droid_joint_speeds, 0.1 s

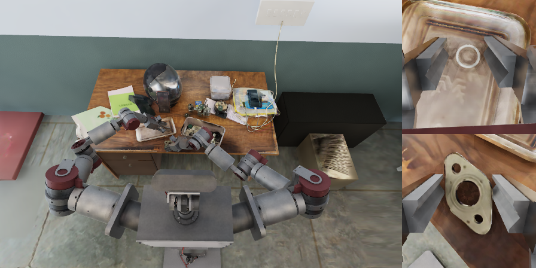R joints 156 -115 -113 -31 13 58 3, 442 145 22, 42 45 -79, 73 -69 0, 46. L joints 33 69 -32 -65 -63 56 9, 559 174 25, 30 -47 -83, -85 -53 0, 36. Camera -179 -34 1234, 50 -1 -87, 1 -100 2

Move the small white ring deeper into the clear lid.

[-0.07, 0.02, 0.00, -0.11, -0.02, 0.00, 0.02, 0.34, 0.00, 0.00, 0.00, 0.00, 0.00, 0.00, 0.00, 0.56]
